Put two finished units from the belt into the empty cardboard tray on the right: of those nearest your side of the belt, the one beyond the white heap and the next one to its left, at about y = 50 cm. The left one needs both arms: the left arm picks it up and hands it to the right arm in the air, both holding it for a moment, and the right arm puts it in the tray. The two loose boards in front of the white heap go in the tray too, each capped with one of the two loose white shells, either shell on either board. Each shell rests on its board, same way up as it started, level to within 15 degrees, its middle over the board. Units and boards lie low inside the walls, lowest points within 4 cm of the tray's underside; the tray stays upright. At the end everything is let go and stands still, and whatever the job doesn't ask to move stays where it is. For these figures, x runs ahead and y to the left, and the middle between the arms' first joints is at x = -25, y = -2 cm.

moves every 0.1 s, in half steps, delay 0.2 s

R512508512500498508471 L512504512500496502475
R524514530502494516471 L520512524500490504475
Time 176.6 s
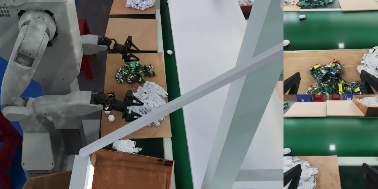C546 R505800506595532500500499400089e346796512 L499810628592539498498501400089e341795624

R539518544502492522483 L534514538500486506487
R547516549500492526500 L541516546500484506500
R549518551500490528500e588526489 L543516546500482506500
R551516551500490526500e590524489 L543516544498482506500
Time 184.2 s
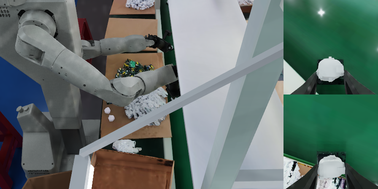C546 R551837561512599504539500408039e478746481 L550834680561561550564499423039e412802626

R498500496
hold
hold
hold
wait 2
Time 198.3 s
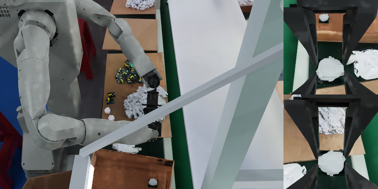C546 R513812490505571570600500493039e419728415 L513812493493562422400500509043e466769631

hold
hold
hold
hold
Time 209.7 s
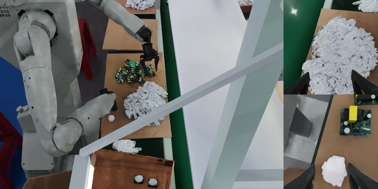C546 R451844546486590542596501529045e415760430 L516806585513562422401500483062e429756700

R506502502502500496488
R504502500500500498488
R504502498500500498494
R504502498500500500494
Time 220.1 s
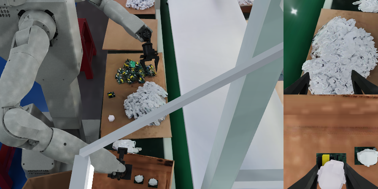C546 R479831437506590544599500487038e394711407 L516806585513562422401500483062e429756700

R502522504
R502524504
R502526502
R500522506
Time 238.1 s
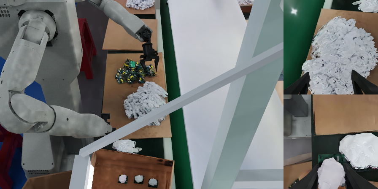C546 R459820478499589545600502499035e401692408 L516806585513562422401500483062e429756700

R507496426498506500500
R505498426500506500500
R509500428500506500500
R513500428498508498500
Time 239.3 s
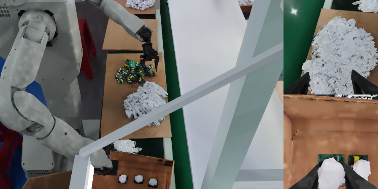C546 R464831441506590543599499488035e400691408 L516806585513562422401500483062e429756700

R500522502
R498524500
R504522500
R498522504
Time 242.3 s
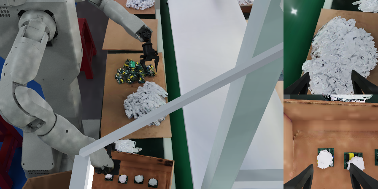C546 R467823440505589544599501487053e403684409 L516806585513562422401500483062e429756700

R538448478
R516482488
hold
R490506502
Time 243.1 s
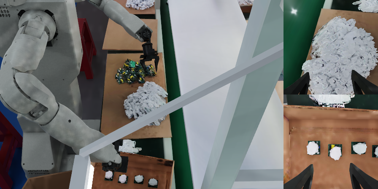C546 R475810434506590543599500487053e406674411 L516806585513562422401500483062e429756700

hold
hold
hold
hold
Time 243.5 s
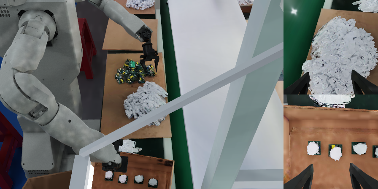C546 R475810434506590543599500487053e406675411 L516806585513562422401500483062e429756700

hold
hold
hold
hold
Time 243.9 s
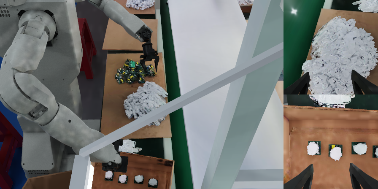C546 R475810434506590543599500487053e406675411 L516806585513562422401500483062e429756700

hold
hold
hold
hold
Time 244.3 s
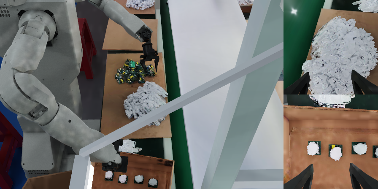C546 R475810434506590543599500487053e406675411 L516806585513562422401500483062e429756700

done
